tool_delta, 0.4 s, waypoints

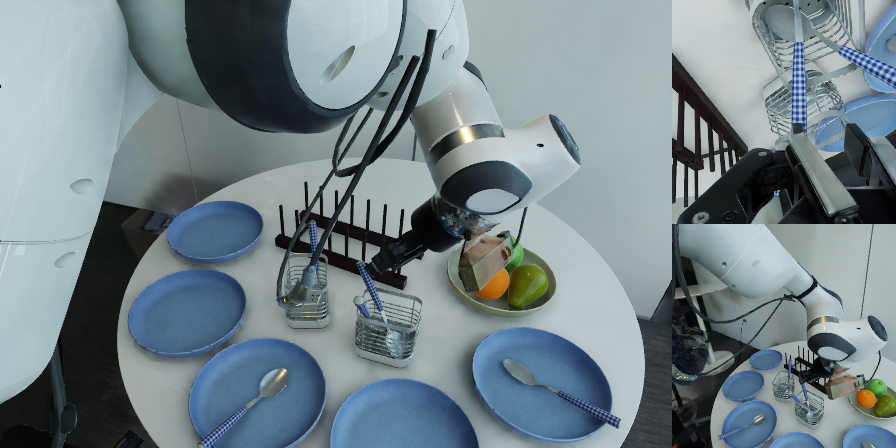R 71 539 607, -57 79 23, -61 -22 -76, 36. Camera 710, 0 60 80, 100 0 0

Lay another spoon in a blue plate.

R499485497503496502499
